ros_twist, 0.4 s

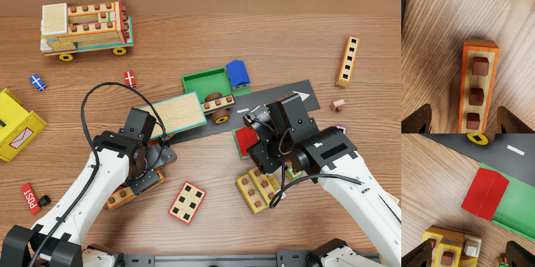R 262 -109 154, 30 24 -92, 62 -78 0, 61. L 221 179 70, 3 -1 -100, -84 -54 -2, 55. Camera 31 40 899, 34 -1 -94, -2 -100 0

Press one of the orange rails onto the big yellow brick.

right_twist: {linear: {x: 0.004, y: -0.033, z: 0.013}, angular: {x: 0.01, y: -0.03, z: -0.27}}
right_gripper: {position: 0.061}
left_twist: {linear: {x: 0.000, y: 0.001, z: 0.003}, angular: {x: 0.00, y: 0.01, z: 0.01}}
left_gripper: {position: 0.056}
